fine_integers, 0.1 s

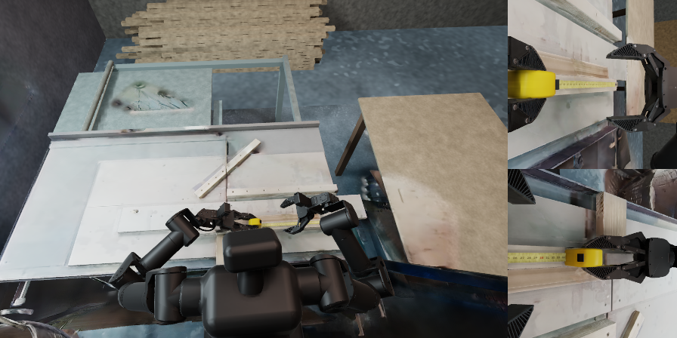R 335 -144 112, 0 73 -69, 100 0 0, 108. L 334 -34 81, 0 -92 -40, -100 0 0, 32. Camera -137 3 1248, 55 -4 -84, -6 -100 0
33483,-14418,11236,-17464,-17376,-7512,10800,33434,-3379,8098,15043,-15059,9921,3189

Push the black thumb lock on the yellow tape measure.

33442,-13500,10632,-17468,-17374,-7513,6766,33432,-3362,8091,15059,-15059,9904,0
